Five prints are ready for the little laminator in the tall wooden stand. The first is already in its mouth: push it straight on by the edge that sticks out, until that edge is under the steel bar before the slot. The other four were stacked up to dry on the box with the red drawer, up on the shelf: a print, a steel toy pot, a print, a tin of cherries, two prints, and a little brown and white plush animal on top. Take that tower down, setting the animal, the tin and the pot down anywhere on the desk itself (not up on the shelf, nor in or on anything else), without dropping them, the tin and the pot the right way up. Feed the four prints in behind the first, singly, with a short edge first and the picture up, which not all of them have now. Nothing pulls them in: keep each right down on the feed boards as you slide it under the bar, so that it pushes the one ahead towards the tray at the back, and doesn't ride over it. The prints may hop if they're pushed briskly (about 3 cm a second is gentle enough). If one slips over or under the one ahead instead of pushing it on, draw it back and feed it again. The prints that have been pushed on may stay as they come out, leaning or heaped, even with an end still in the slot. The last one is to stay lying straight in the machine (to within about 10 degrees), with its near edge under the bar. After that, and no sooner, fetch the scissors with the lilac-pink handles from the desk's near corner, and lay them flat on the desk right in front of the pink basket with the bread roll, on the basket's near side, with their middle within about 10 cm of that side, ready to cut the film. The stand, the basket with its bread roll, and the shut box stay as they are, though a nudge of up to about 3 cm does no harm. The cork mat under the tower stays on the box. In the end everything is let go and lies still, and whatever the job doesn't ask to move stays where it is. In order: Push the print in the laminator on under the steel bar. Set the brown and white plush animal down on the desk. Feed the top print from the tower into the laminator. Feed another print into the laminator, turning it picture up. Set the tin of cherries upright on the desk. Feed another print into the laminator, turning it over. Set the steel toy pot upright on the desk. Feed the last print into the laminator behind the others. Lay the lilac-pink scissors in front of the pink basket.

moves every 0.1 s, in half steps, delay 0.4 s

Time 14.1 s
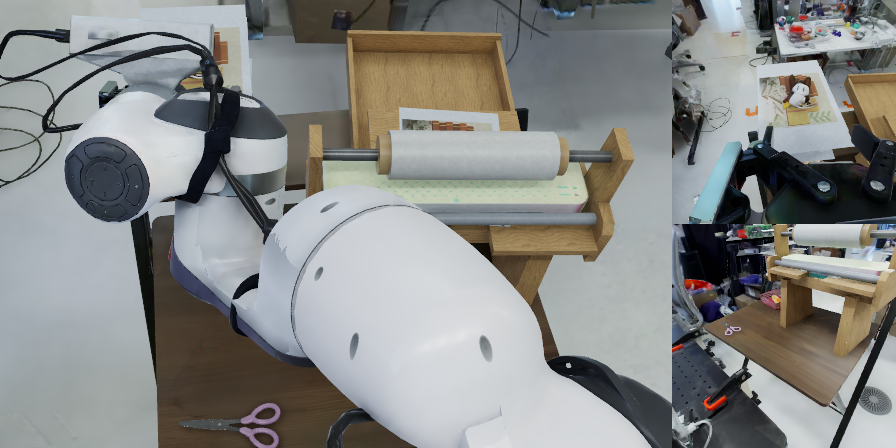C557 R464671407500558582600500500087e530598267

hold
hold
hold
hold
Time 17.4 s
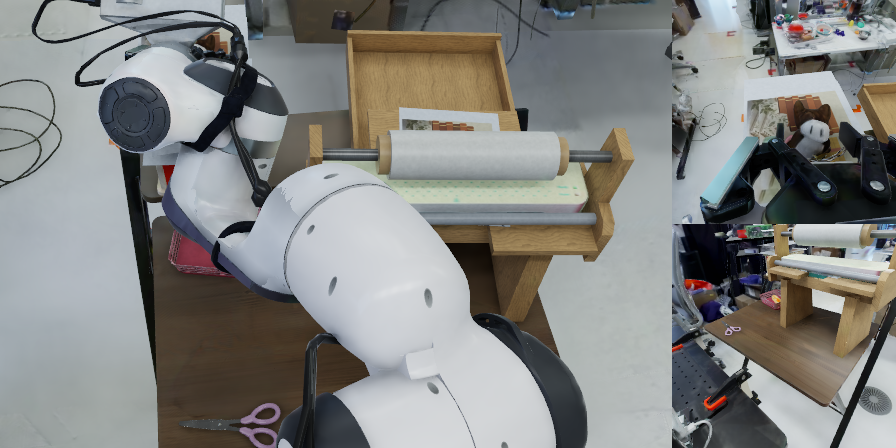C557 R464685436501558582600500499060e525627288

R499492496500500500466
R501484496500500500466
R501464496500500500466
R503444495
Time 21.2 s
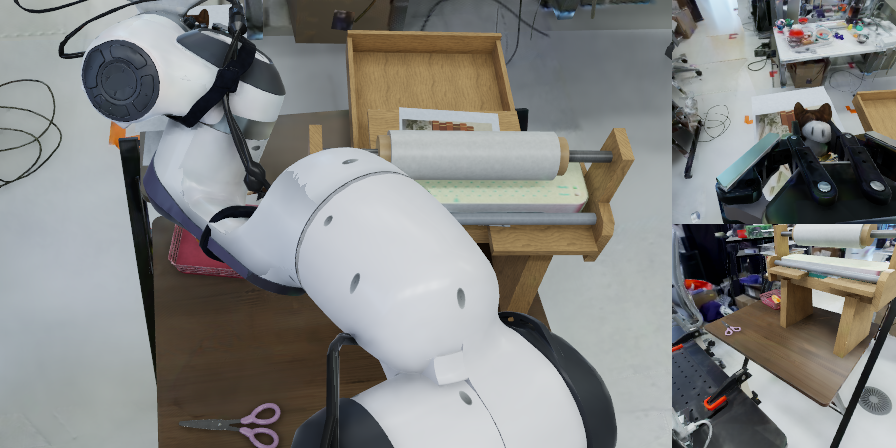C557 R463671433500558581600501499034e527619285

R535530297497502496490
R531568327495502497490
R526596354494504499490
R519630390492506500490
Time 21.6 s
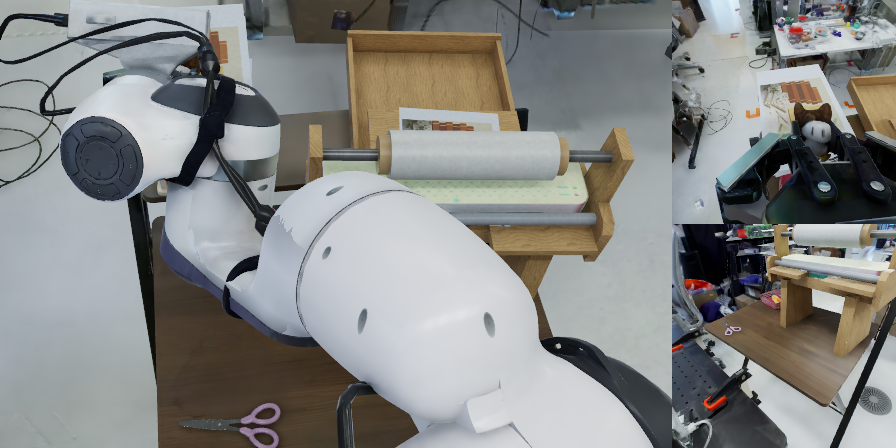C557 R463671409500558582600501499034e530601270

R512654416491508498490
R504668438491510498490
R494678450491510498490
R486684460490508500490
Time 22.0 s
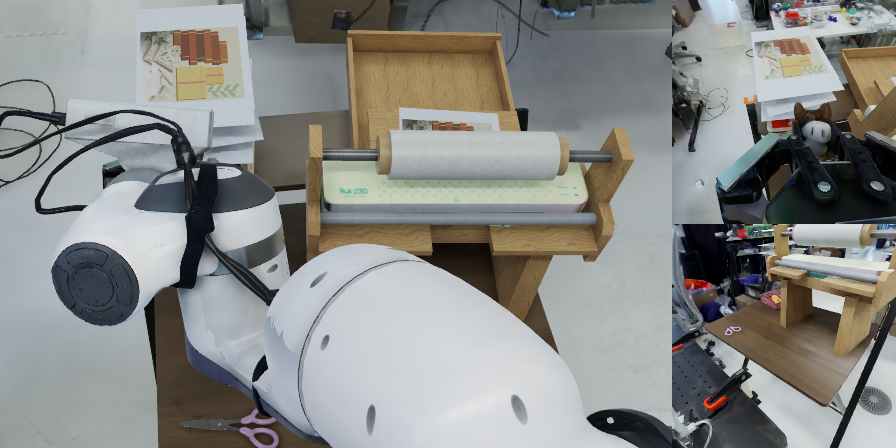C557 R466681384502561579600501497033e533591257

R483688465490508500490
R482684469492506502490e439580571
R480680473492506502490e436588570
R476660482494506501490
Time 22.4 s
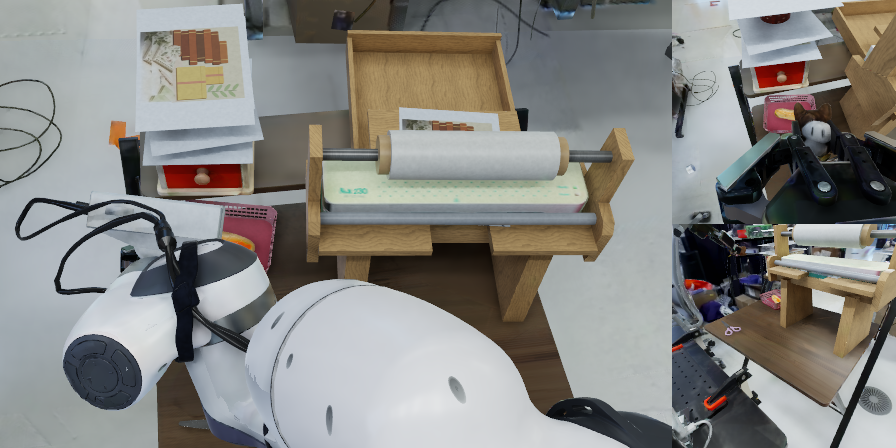C557 R469703372506566575600500492033e530592259

R471642489
R470624504500502500490
R472616512
R474606522
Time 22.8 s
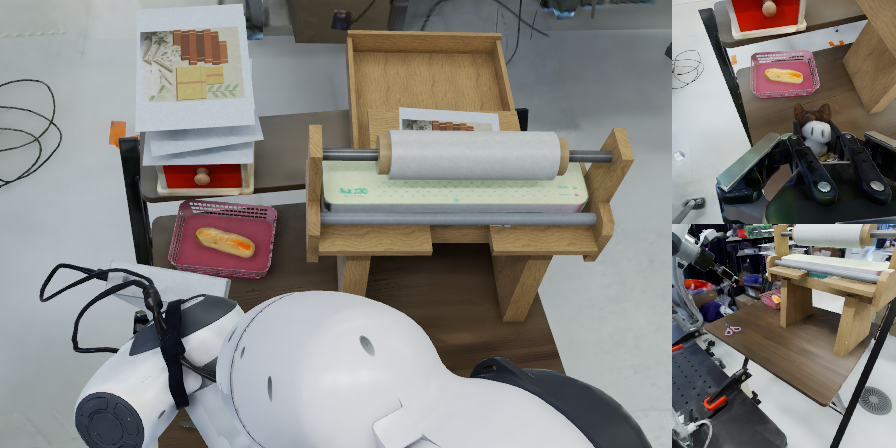C557 R470731363510572569599499486033e524601268

R475600527
R475584529504496501490
R475572527505496503490
R473552526505496503490
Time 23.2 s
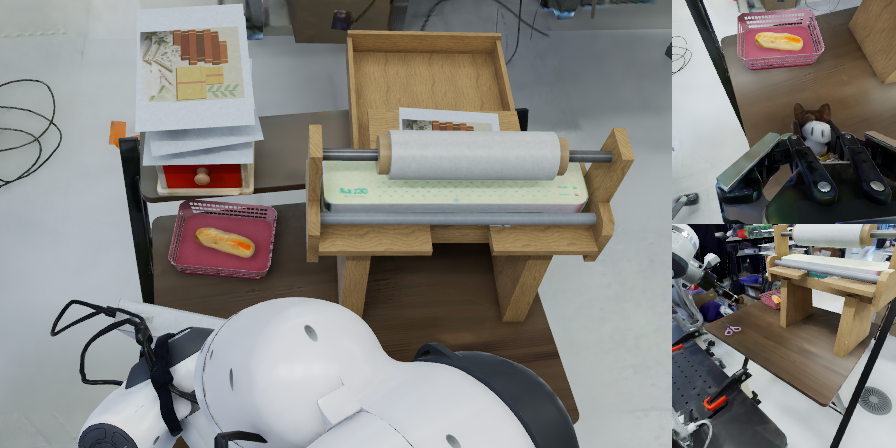C557 R470751359514574565598497483033e518611275

R474538522507494503490
R473522520506494501490
R477514517506494501490
R477508517506494501490
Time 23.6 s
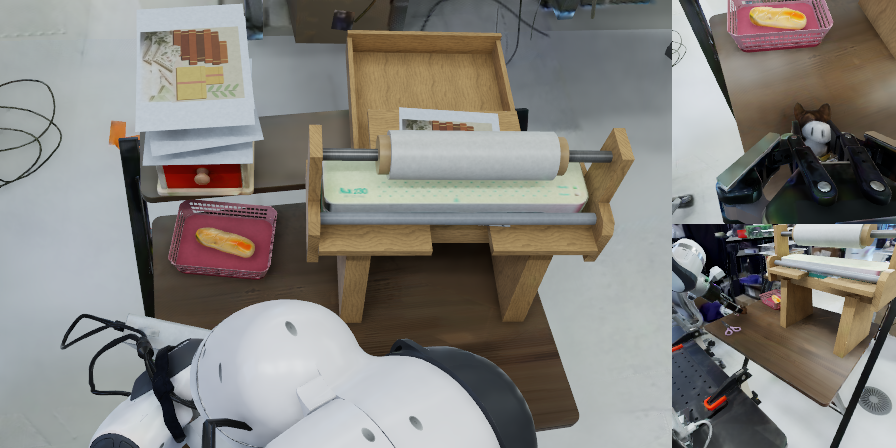C557 R470765360514575565598497482033e514621280

R479506516506494501490
R481506516506494501540
R480506514504496501540
R484506511504496501540
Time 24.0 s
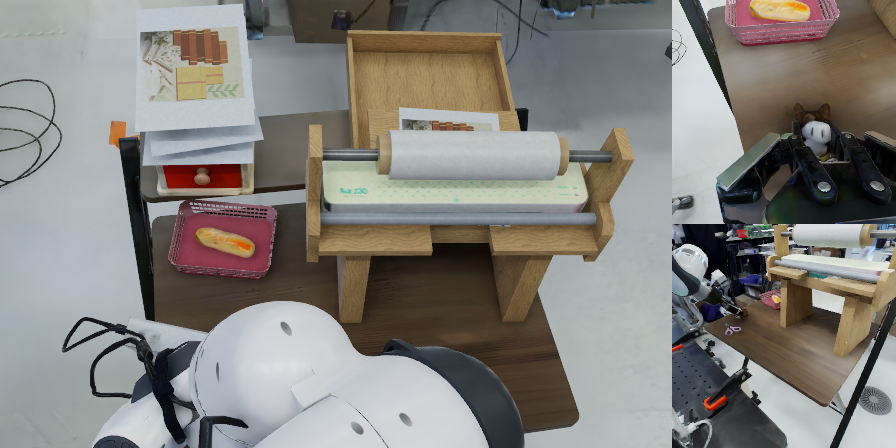C557 R469768360514575565598498482033e514624282

R487506509502498500540
R495504505502498500537
R498502502500500500528
R502500500500500500519
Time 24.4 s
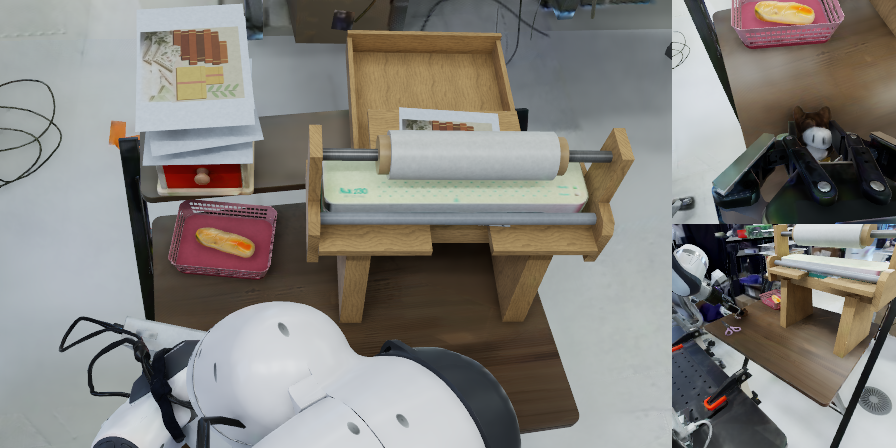C557 R468768361512574566599498483046e513625282

R502498500500500500510
hold
hold
hold
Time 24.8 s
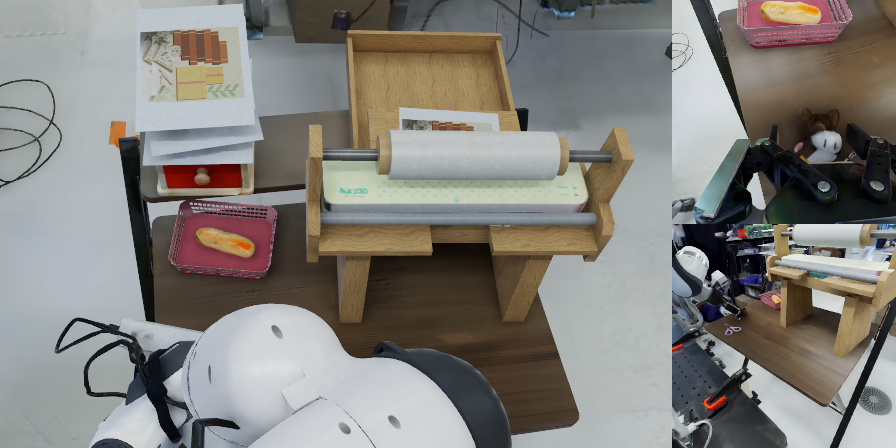C557 R466769362512573567599499484082e512626282

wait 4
R502488498
R502478498
R502450498
R502424498
R505398495503504504500
R508384490505508505500
R513380491513516516460
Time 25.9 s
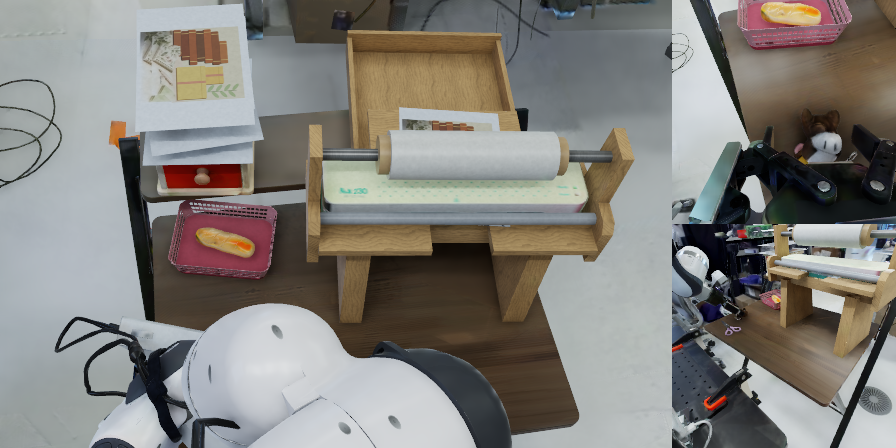C557 R466768363512573567599499484088e512626282

R516384491521526524460
R520382496536538538460
R519378502548546548460
R517370505558554558465
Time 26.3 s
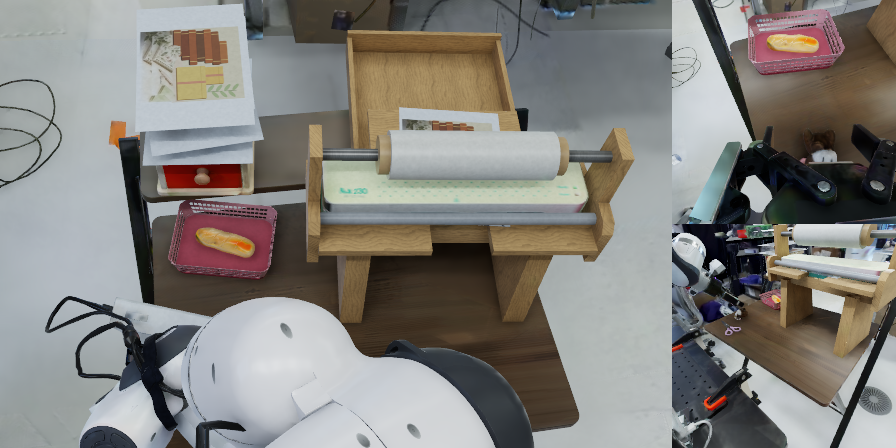C557 R465758365511571570599502483088e514620279

R516362507563558563474
R514358509566558564484
R514358511568558564494
R516368517563554563500
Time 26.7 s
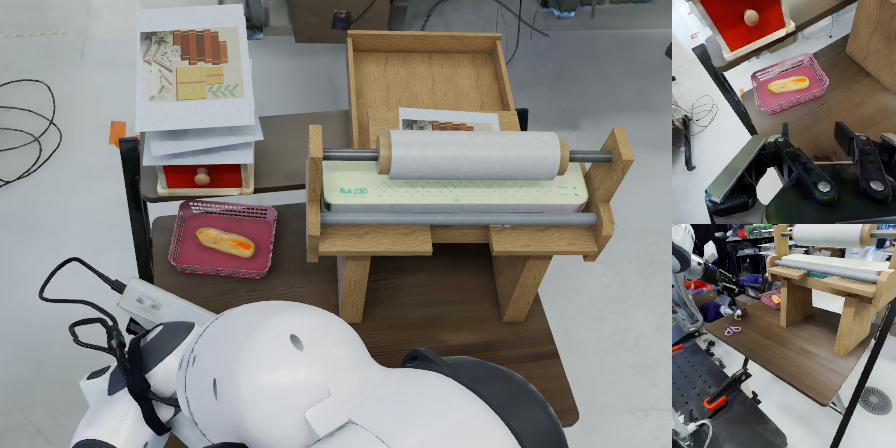C557 R467739369513558581590527467051e516610273

R518380521559552562500
R516394540553544561500
R512402559549538560500
R509414584546528556500
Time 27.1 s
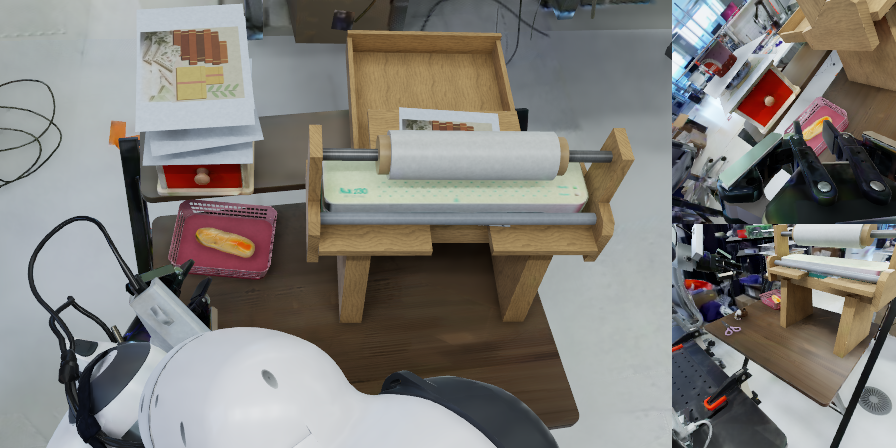C557 R468718373523532592563566461030e514605267

R506424601543522555500
R504446603538516546500
R501460600532510538500
R499480578524506528500
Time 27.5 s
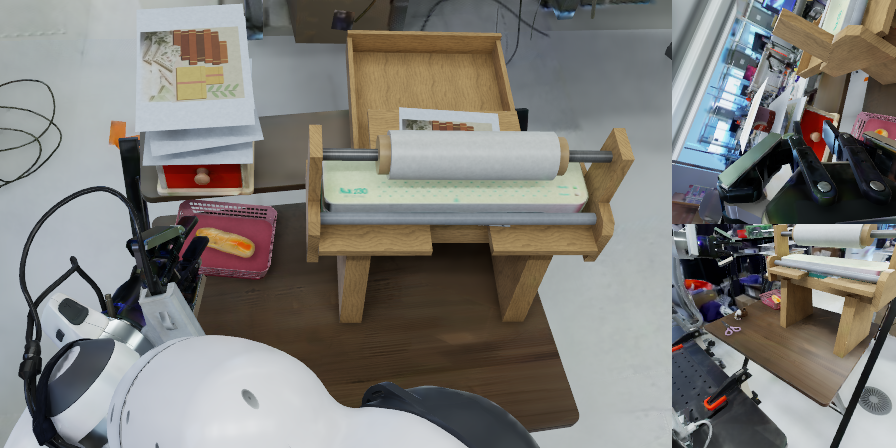C557 R469699379534513593531592476031e512605265

R500494559516506519500
R499504535508504511500
R498510521503504504500
R500512512
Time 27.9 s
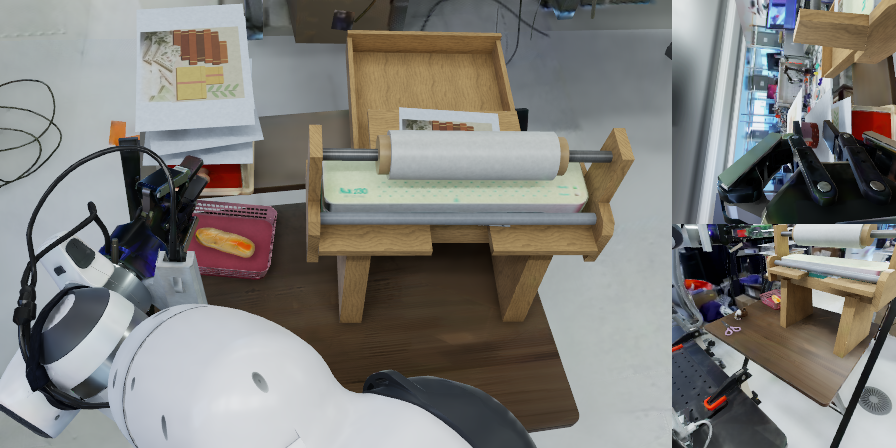C557 R469687392539503592506600494031e512608268

R502512508
R504512507
R503512505
R503510505
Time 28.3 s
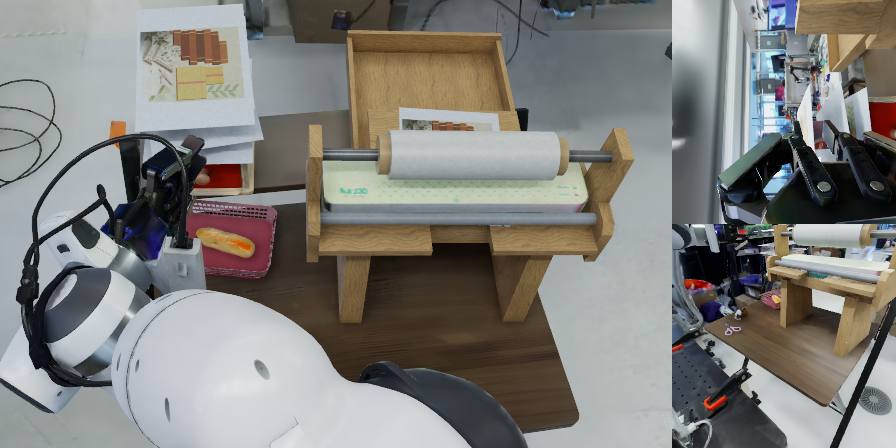C557 R469685397539501592499600500031e511611270

R503508504
R503504504
hold
hold
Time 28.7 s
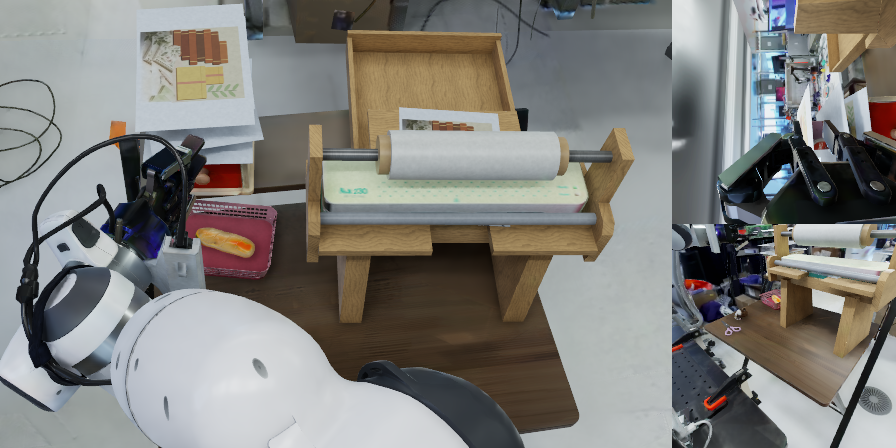C557 R469686398540500592499600500031e511611270

hold
hold
hold
hold
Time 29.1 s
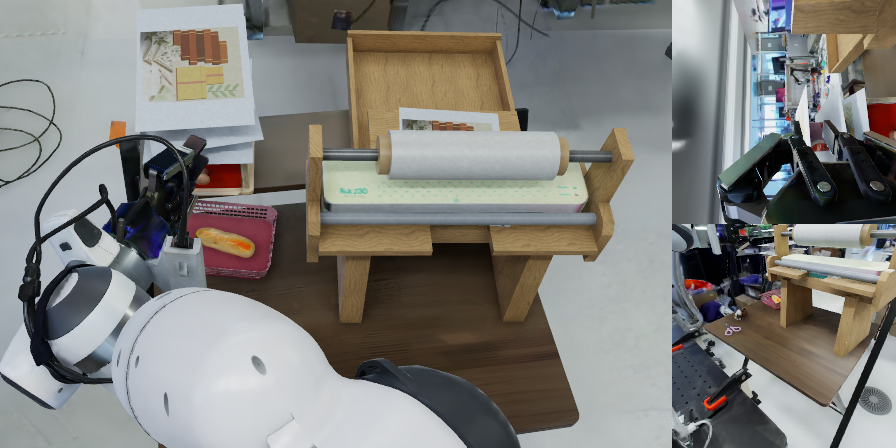C557 R469687398540500592499600500031e510612271

hold
hold
hold
hold
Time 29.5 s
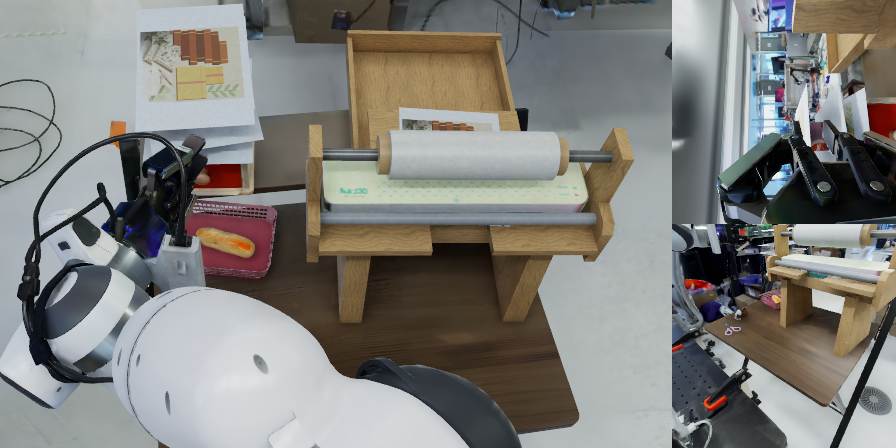C557 R469687398540501592500600499031e511612271

R501502504
R500502508
R500506522
R498508533500498498500
R496512542
R491514547
R486514552
R482512553498494500500
R481508549500494500500
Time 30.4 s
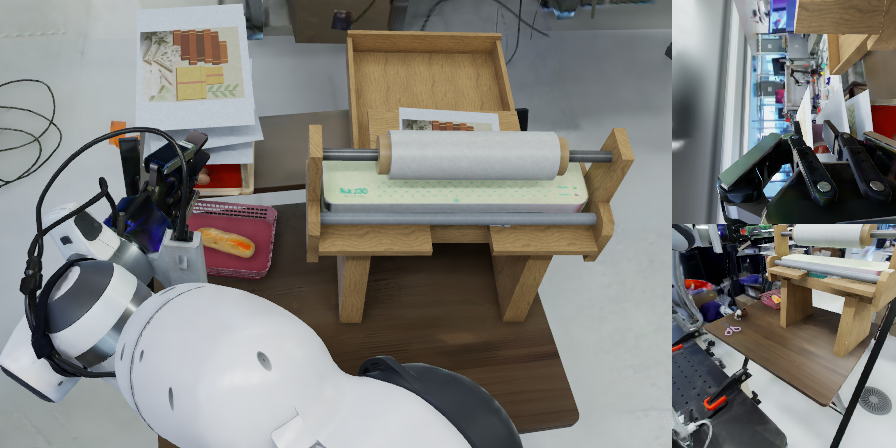C557 R470686400541500591501600499031e511613272

R482508542500492500500
R482508532500492500500
R482508524500492500500
R483506518500492498500
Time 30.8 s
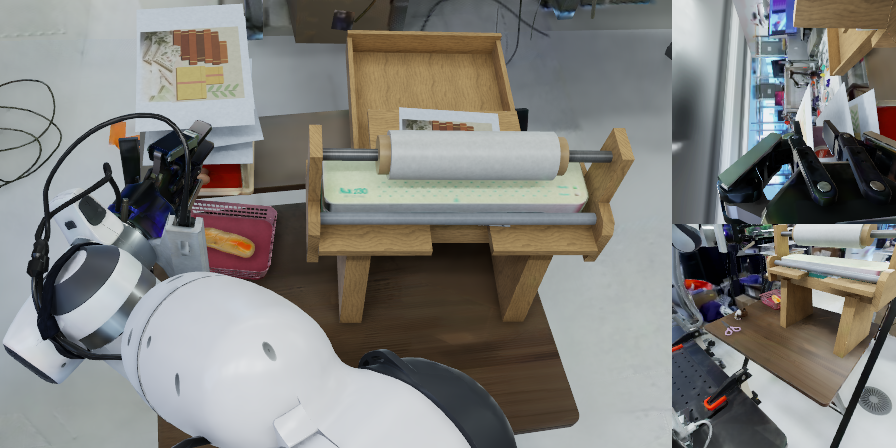C557 R470687405542501591501600499031e510616274

R484506513500492498500
R484506513500492498470
R486506513500492500470
R490504510500494500473
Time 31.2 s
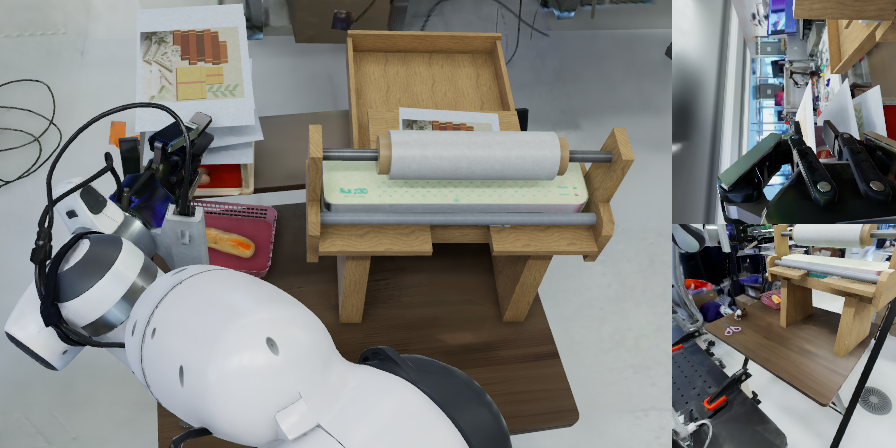C557 R470687408543501590500600499031e510618276

R493504507500496500483
R495502503502498500492
hold
R498488498
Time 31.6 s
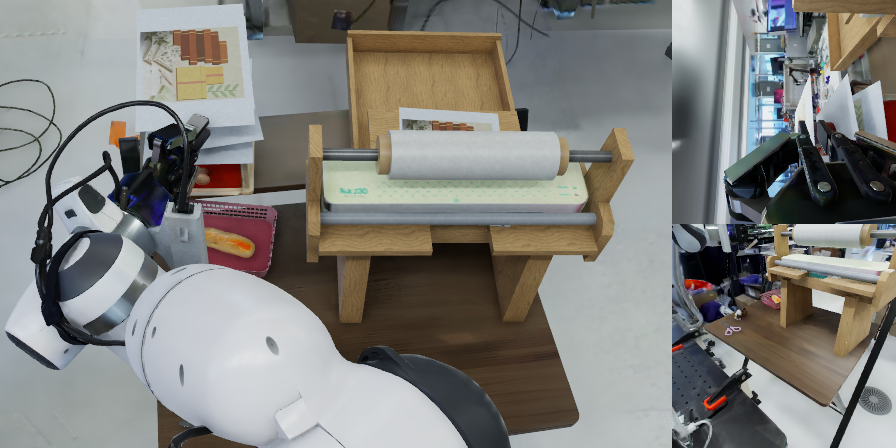C557 R469688409541501591500600499018e510619276

R497474496
R498444492
R500416490
R504412487
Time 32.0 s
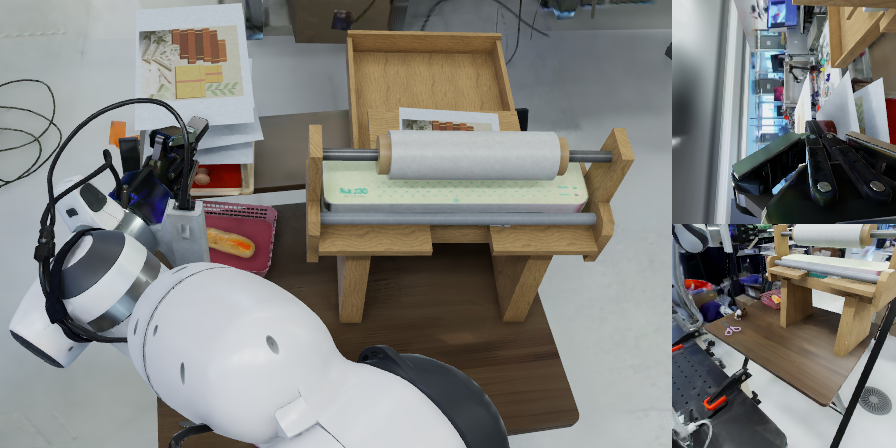C557 R468688410540501592501600499002e510619276

R507420484
R511450482
R514478479494502501499
R516498478494502499499
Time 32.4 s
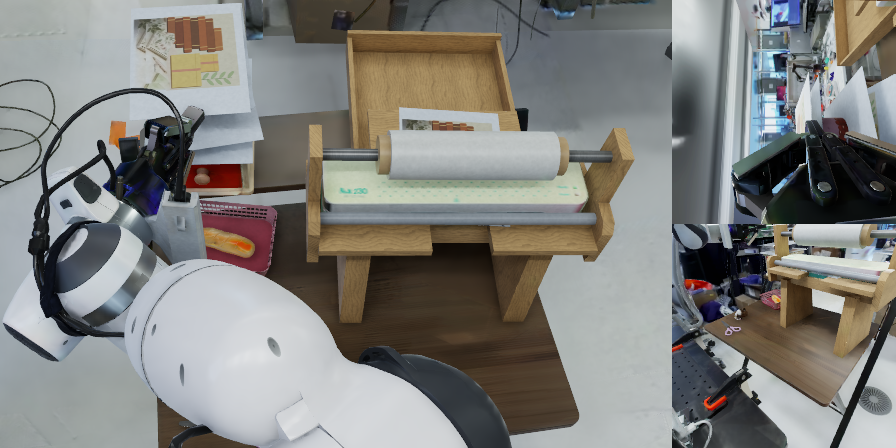C557 R467684411539500592501600500002e510619276

R518504478494504499499
R518502480494504501499
R517498480494504501499
R515494483
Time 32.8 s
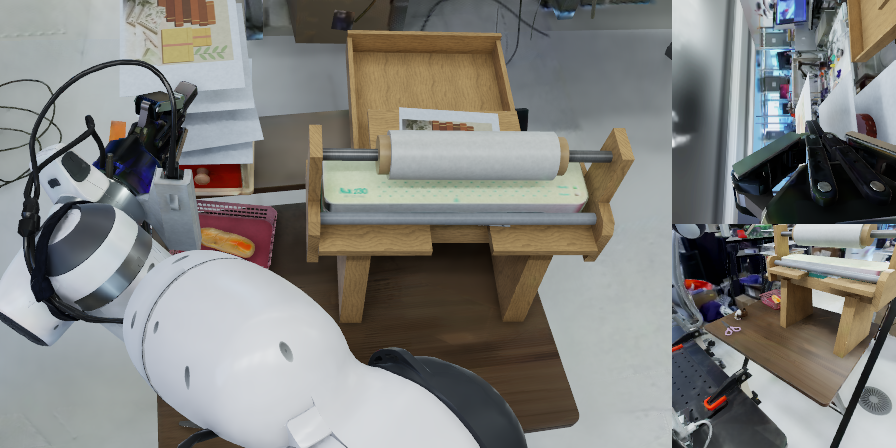C557 R466674411538498592501600502002e512615274

R511492486
R506494491
R503500495
hold
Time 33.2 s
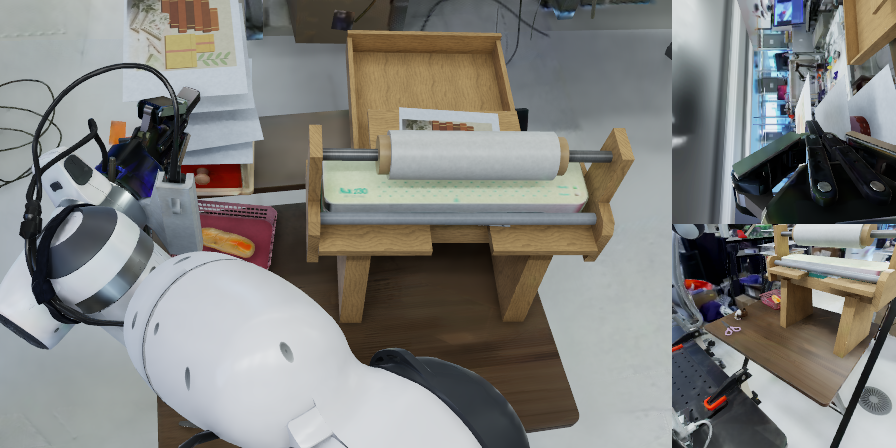C557 R467675410539500592501600500002e512614273

R498506502
R497504505
R497502505
R497502505
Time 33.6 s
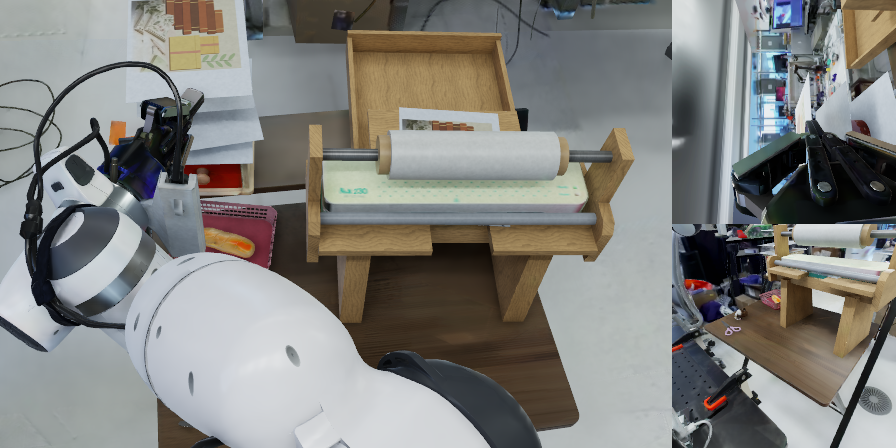C557 R468673408540501592501600499002e513611272

R497502505
R497502505
R497502505
R497500505
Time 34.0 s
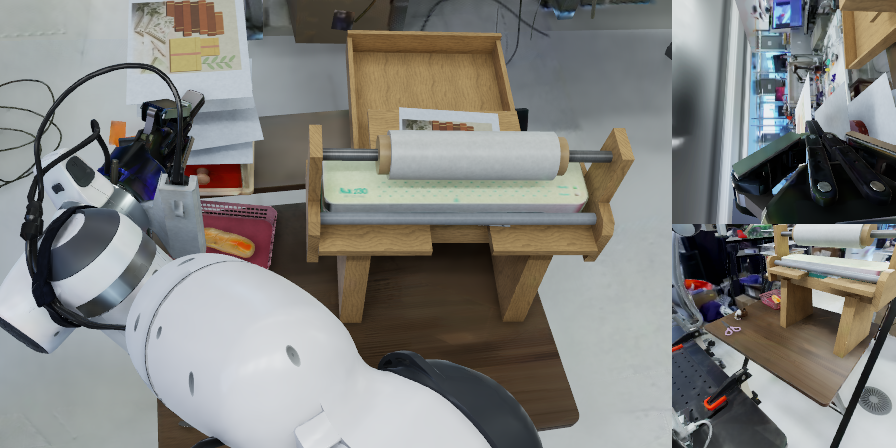C557 R468674408540501592501600499002e513611272

R497500496500498500499
R499500486502496500499
R502500457502490500499
R504498430502486500499
R509494390502478502499
R515486358504472501499
R527488336505470503499
R537494326505472503499
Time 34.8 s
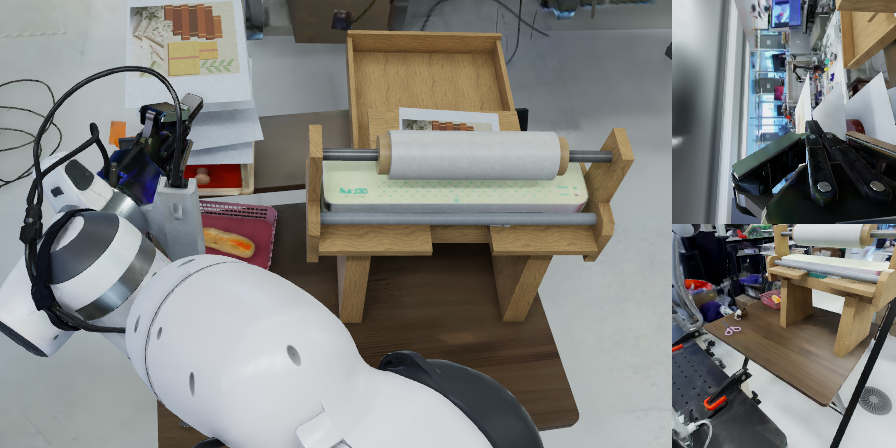C557 R468675407539502592501600498002e513610271

R552506322503474504499
R561514325504478501499
R571524325504482501499
R577530322507484503499
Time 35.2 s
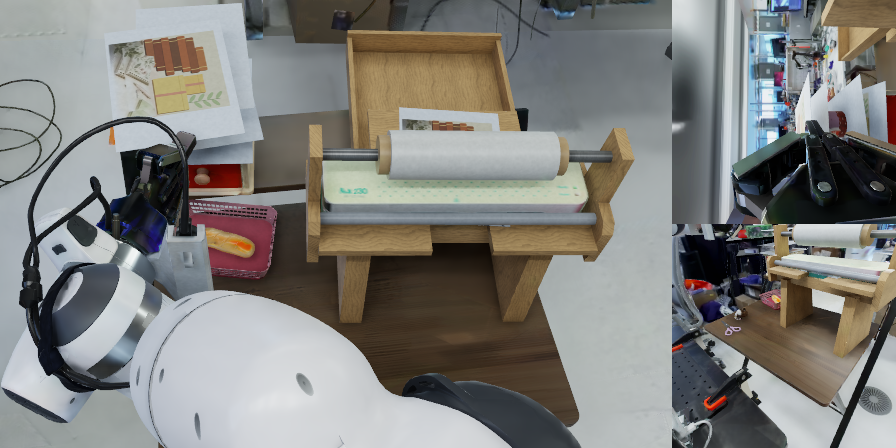C557 R467676391529501596501600498002e517601263

R583532324509486502499
R586532328511486504499
R600528348511490504499
R614524367509494504499
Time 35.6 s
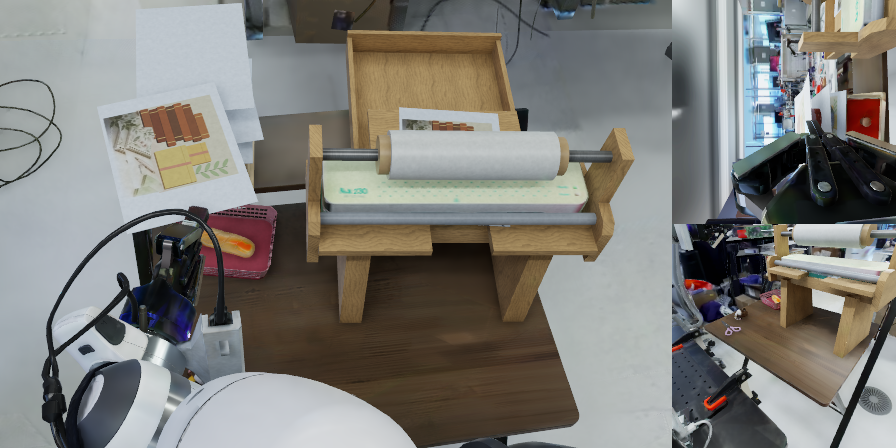C557 R473683368519504598502600496002e523591252

R637516399509504504499
R652510423509510504499
R671506448509518504499
R685506467509524504499
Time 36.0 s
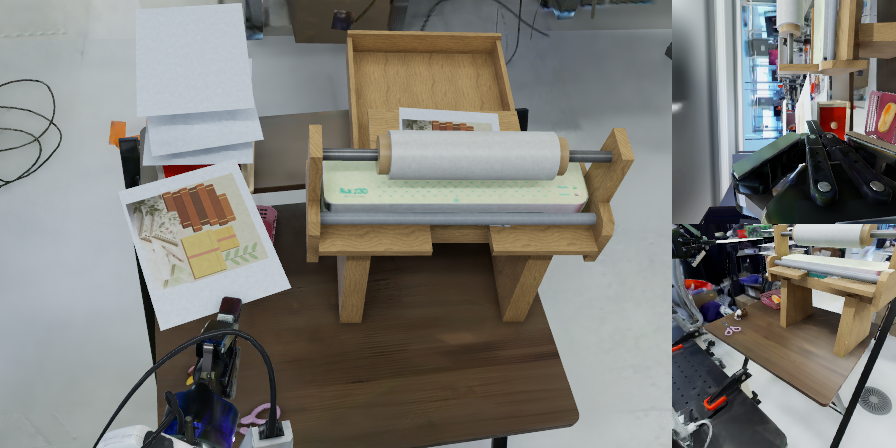C557 R485692345515504599502600496002e526586243

R693508478509528506499
R693508484509528506499
R673506486507526505499
R651506488507520505499
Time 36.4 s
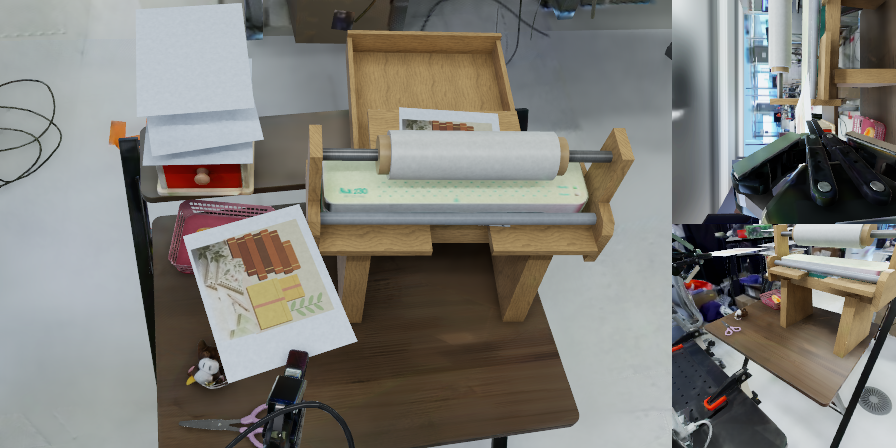C557 R506698334520503598503600496002e529584240

R630508497507516505499
R616512501509514504499
R606520510509512502499
R599528517509512502499
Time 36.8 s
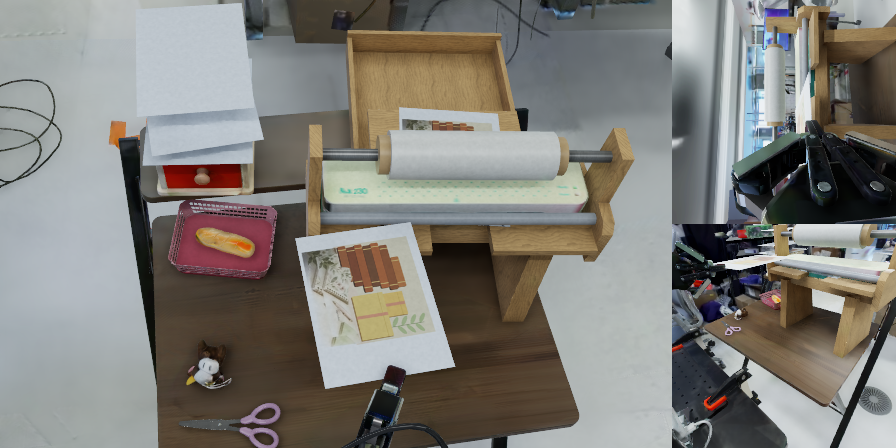C557 R533702331536503593502600496002e532584242

R579532519505508503499
R562534522503506504499
R536534526500502502499
R519536525496500503499
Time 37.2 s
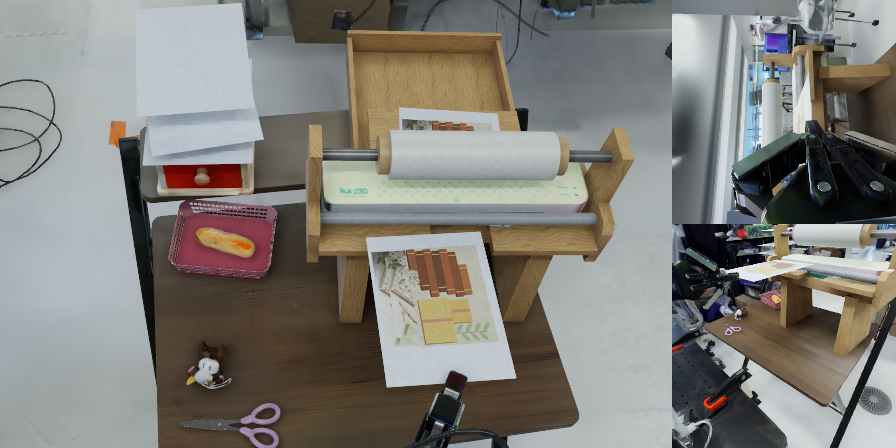C557 R550704331544502590501600497002e535585247

R508534521496498503499
R505530517495498503499
R507520513
R506514511
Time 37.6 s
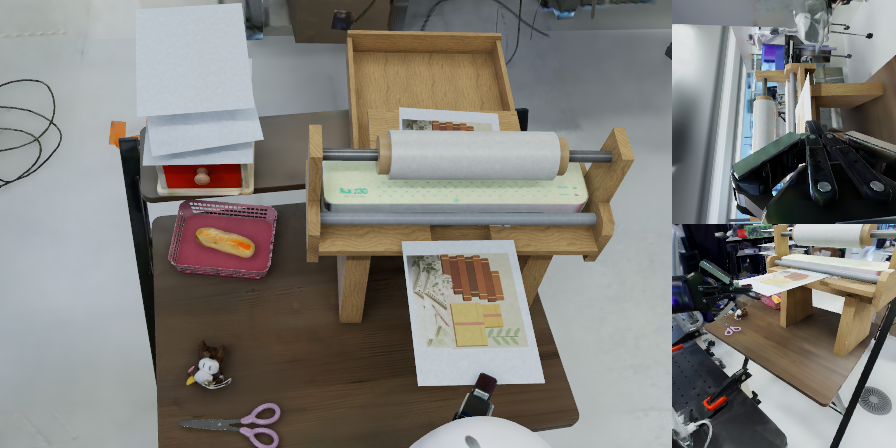C557 R559709333548503588502600495002e535588253

R508510509
R507508507
R507508507
R507506507
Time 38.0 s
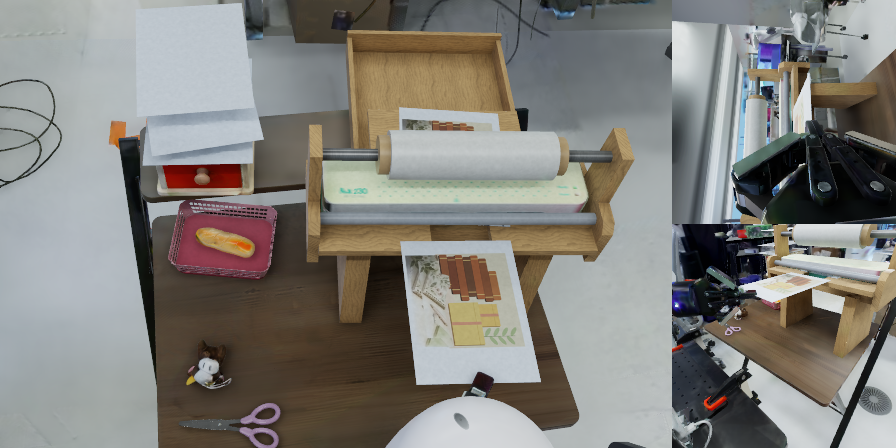C557 R559713335548505588502600493002e534590257

R507506505
R505506503
R502504500
R500504498
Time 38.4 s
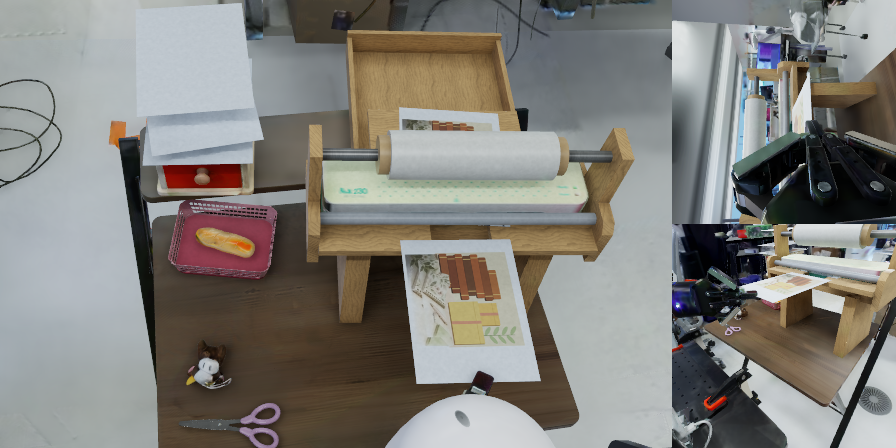C557 R559713335548506588502600492002e534590257

R500504498
R500504498
hold
hold
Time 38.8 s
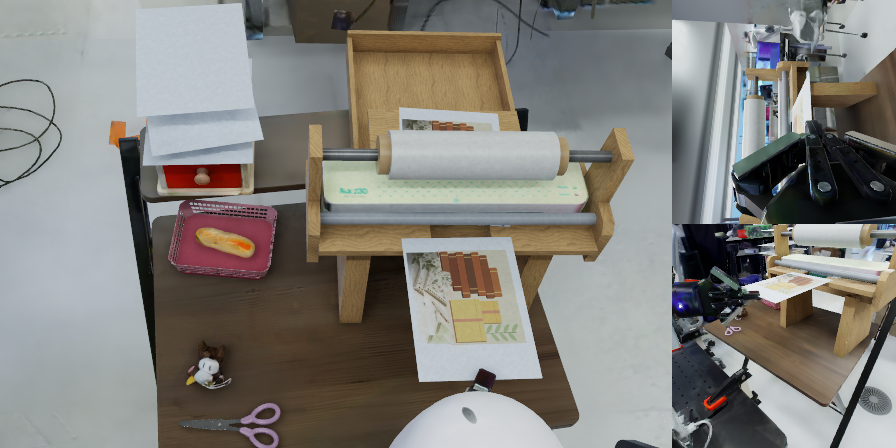C557 R560714336547506588501600492002e534590257

hold
hold
R500502502
R499502504
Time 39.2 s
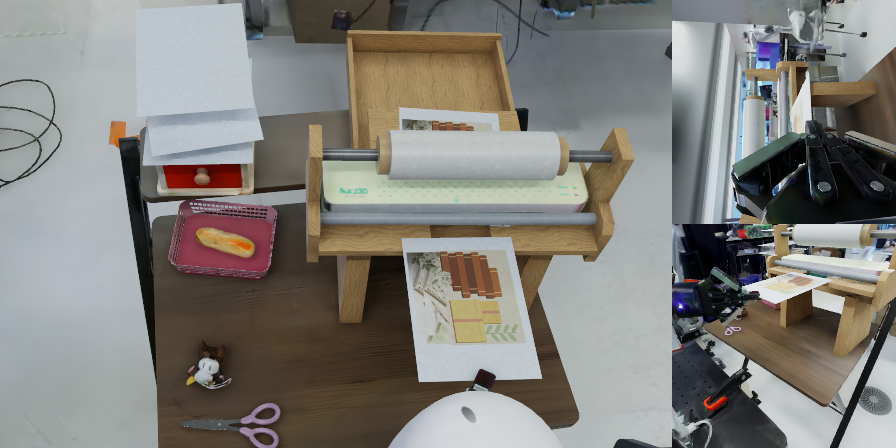C557 R560714336547506588501600492002e534590257

R500502512
R500500518
R501500524
R499500527
R500500529
R498502529
R498500529
R498500529
R498500529
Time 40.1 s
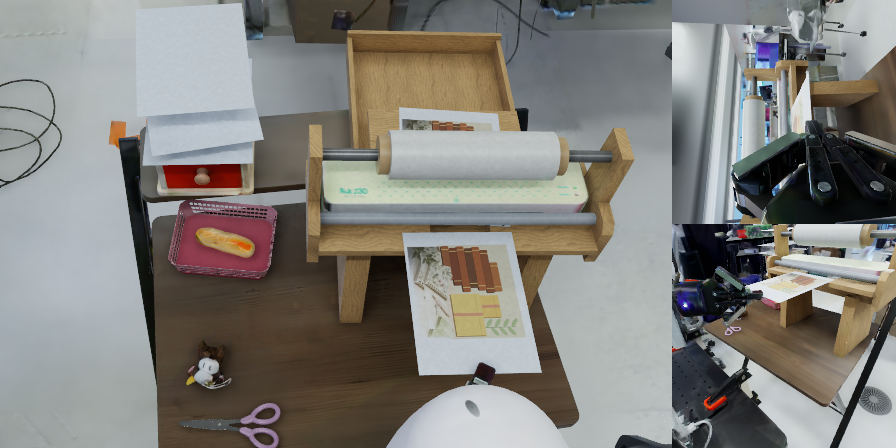C557 R560714339547507588499600493002e534591258

R498500529
R498500529
R496500531497500495499
R496500531497500495499
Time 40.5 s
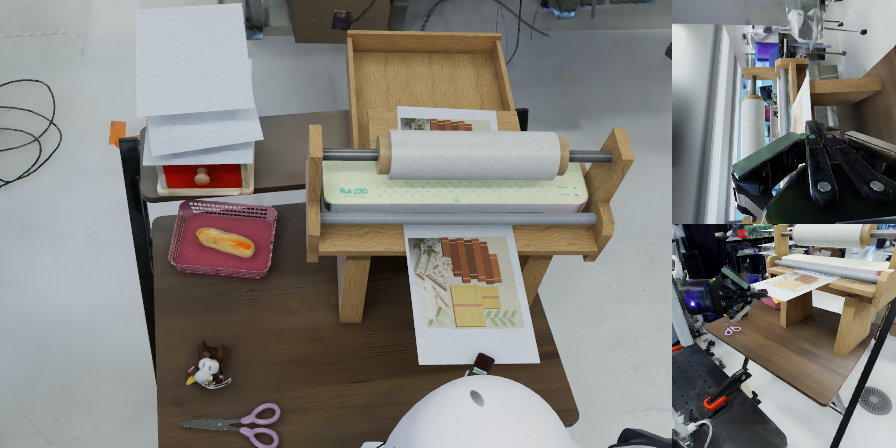C557 R560714341548507588498600493002e535591259

R496498531497500495499
R496498529497500495499
R496498529497500495499
R496498529497498495499
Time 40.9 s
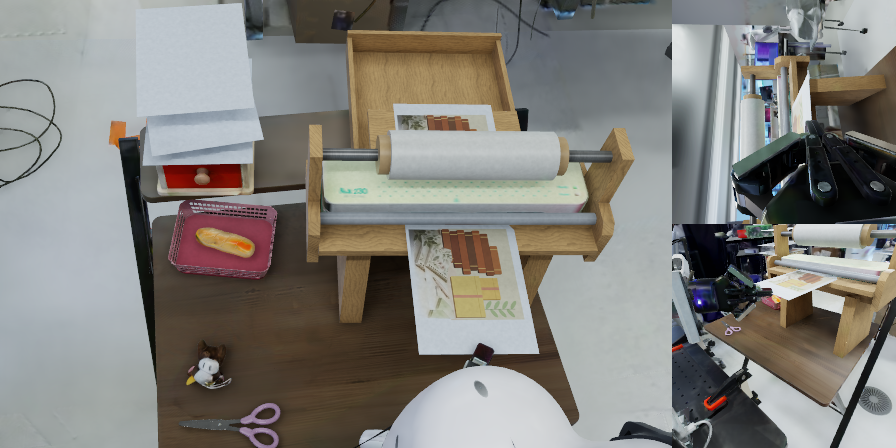C557 R560714345548507588498600494002e535592260

R496500531497498495499
R496500531497498495499
R496500531497498495499
R494500530497500495499
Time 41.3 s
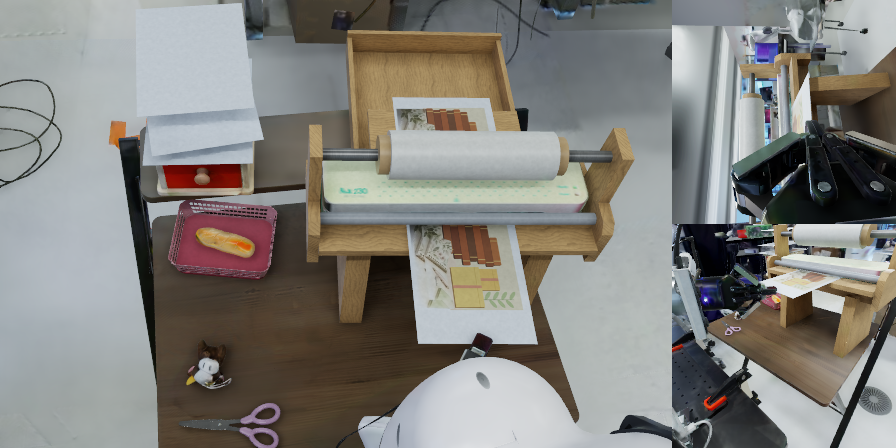C557 R560714349548507587498600494002e535593261

R494500530497500495499
R494500530496498493499
R494500532496498493499
R494500532497498495499
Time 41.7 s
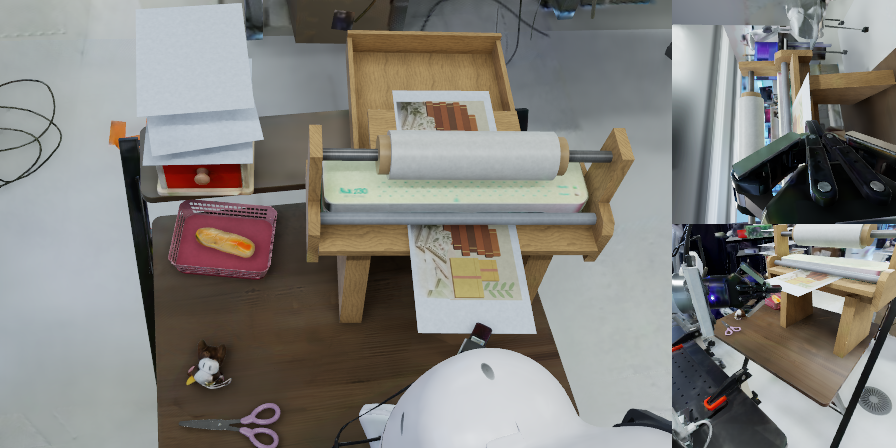C557 R561714352548507587498600494002e535593262

R494500532497500495499
R494500530497500495499
R494498530497498495499
R494498530497498495499
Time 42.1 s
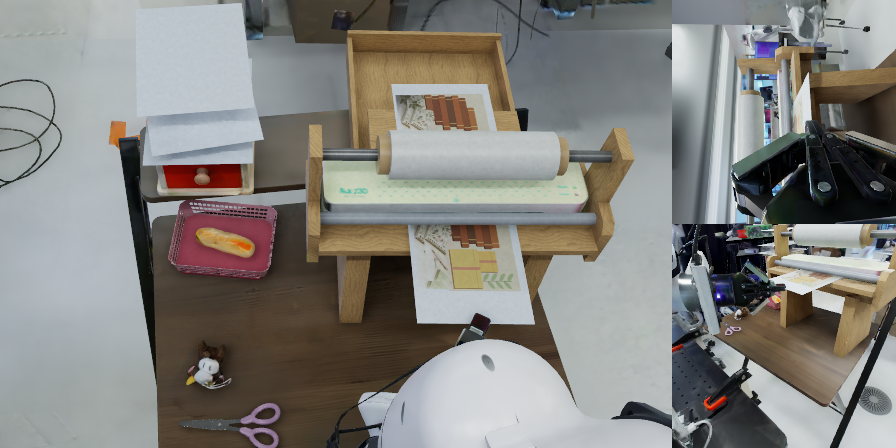C557 R561714355548507587498600494002e535594264

R494498532497498495499
R494498532497498495499
R494498532496498493499
R492498532496498493499
